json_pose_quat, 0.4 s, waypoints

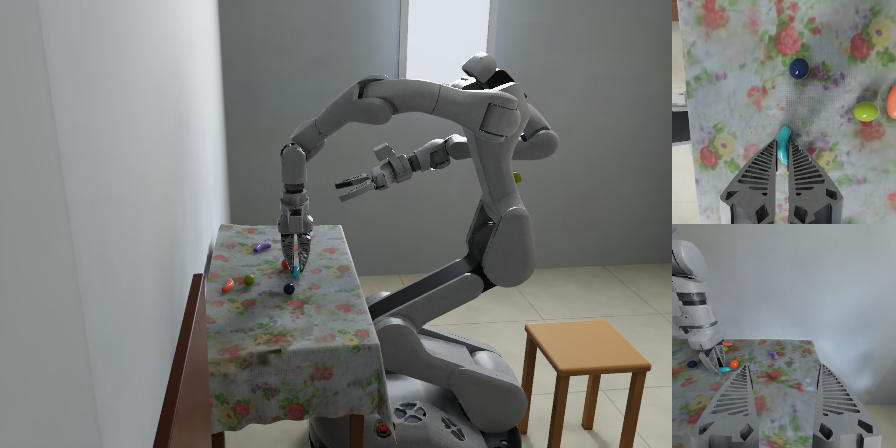R 358 -258 172, 93 0 -36, 1 -100 1, 119. L 515 -8 19, -1 0 -100, 100 0 -1, 19. Camera 573 1787 811, -9 -93 -34, -100 10 0
{"right": {"position": [0.358, -0.258, 0.172], "rotation": [0.003, 0.823, 0.008, 0.568], "gripper": 0.119}, "left": {"position": [0.515, -0.008, 0.019], "rotation": [0.001, -0.708, -0.706, 0.003], "gripper": 0.019}}

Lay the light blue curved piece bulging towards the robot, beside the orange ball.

{"left": {"position": [0.517, -0.008, 0.018], "rotation": [0.000, -0.709, -0.705, 0.000], "gripper": 0.017}}
